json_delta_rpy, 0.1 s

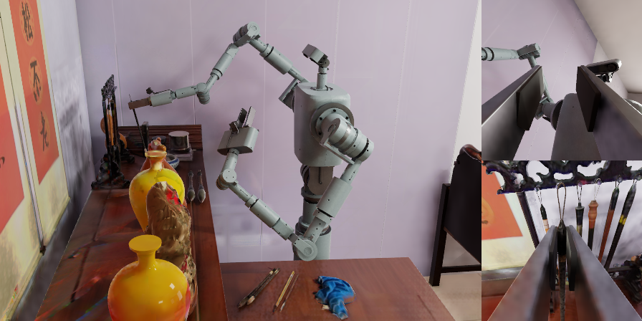R 775 -173 590, 98 1 -22, -1 -99 -11, 8. L 309 101 617, -36 -65 67, -67 68 30, 36. Camera 521 1836 1059, -10 -93 -34, -99 11 0

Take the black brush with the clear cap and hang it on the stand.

{"right": {"position": {"x": 10.3, "y": -1.7, "z": -6.2}, "rotation": {"roll": -1.3, "pitch": -2.4, "yaw": 0.1}, "grip": 0.00}, "left": {"grip": 0.41}}
